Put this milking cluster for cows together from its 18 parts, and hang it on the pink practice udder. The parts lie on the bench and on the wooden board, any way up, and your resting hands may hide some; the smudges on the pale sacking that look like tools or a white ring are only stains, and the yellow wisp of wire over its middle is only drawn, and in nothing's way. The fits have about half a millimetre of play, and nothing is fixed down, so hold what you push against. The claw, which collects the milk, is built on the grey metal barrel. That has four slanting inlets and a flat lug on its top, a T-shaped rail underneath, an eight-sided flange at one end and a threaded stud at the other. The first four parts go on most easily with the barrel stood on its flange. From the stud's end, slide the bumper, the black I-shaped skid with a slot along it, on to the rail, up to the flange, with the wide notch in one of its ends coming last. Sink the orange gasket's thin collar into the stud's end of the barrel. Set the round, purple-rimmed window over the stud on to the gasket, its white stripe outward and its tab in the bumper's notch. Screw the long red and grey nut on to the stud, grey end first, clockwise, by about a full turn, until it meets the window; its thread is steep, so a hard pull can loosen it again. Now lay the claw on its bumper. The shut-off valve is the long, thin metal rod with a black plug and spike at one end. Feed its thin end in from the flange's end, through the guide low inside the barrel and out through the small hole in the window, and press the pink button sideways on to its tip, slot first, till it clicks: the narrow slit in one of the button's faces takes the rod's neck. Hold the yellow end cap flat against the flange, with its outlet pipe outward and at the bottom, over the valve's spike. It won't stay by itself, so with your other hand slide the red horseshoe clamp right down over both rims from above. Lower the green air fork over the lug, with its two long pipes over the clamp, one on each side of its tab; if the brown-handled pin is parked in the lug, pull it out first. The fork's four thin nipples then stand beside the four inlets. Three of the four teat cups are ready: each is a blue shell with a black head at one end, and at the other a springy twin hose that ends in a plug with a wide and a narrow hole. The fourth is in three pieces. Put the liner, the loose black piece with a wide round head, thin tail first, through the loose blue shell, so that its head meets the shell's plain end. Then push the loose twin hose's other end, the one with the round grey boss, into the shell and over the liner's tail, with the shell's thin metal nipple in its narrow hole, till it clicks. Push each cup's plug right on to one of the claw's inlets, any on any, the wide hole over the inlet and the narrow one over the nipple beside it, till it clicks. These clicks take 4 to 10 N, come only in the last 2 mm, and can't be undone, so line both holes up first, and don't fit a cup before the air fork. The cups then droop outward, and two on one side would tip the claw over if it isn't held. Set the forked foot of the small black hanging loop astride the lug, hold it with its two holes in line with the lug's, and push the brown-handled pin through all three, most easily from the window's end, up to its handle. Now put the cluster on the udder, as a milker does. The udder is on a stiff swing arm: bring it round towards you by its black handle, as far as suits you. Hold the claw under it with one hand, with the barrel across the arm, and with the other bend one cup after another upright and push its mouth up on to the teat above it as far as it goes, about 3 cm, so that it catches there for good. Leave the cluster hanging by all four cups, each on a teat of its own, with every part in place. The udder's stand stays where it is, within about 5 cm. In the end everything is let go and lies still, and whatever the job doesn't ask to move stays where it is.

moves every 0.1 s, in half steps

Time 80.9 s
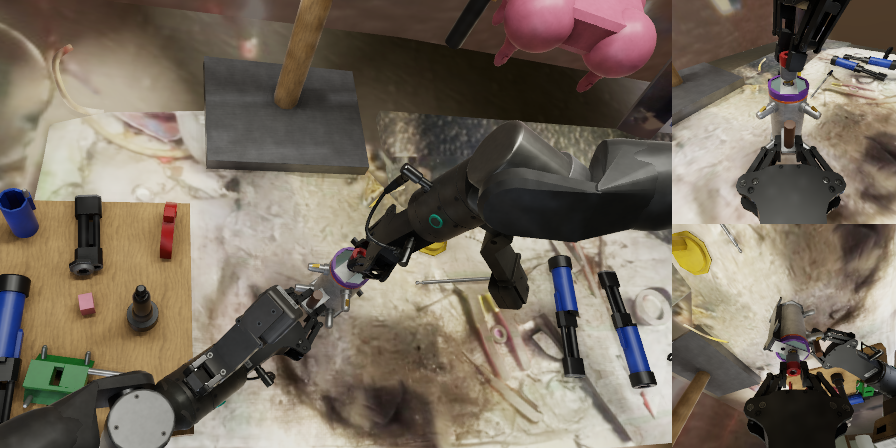C559 R543643318480597511459502409019e625548289 L539663310572525565567501426018e431598245

R506498503501588499490e451440481
R509498503500592497490e453454485
R509498503500590497490e456470491
R506500503500572497490
R504500501501556499490
